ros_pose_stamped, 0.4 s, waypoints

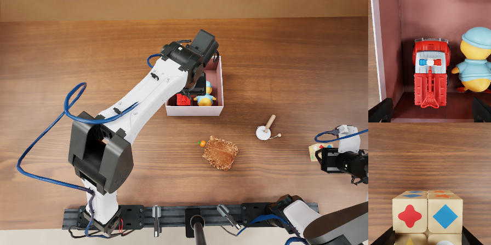R 173 -417 73, 37 1 -93, -2 -100 -1, 49. L 379 19 136, 26 1 -97, -1 -100 -2, 68. Camera 61 29 780, 30 -1 -95, -2 -100 0
right_pose: {position: {x: 0.1729, y: -0.4169, z: 0.0734}, orientation: {x: -0.982, y: 0.008, z: -0.186, w: 0.005}}
right_gripper: {position: 0.0490}
left_pose: {position: {x: 0.3794, y: 0.0187, z: 0.1363}, orientation: {x: -0.991, y: 0.008, z: -0.132, w: 0.007}}
left_gripper: {position: 0.0683}

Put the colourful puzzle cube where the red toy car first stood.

right_pose: {position: {x: 0.1734, y: -0.4187, z: 0.0566}, orientation: {x: -0.982, y: 0.009, z: -0.187, w: 0.001}}
right_gripper: {position: 0.0054}
left_pose: {position: {x: 0.3836, y: 0.0197, z: 0.0981}, orientation: {x: -0.991, y: 0.012, z: -0.133, w: 0.005}}
left_gripper: {position: 0.0696}
